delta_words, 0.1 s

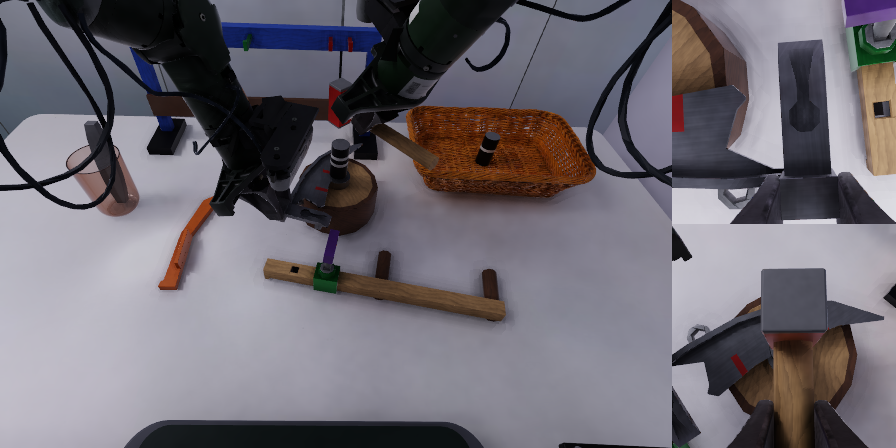R 47 247 384, -33 87 37, 74 -1 67, 16. L -65 345 333, 34 94 -7, -26 2 -97, 24. Camera 439, 2 76 65, 100 -3 0

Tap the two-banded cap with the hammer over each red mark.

R down 1 near 2 tipaway 0 close 16 L left 7 up 3 near 12 ccw 1 close 24
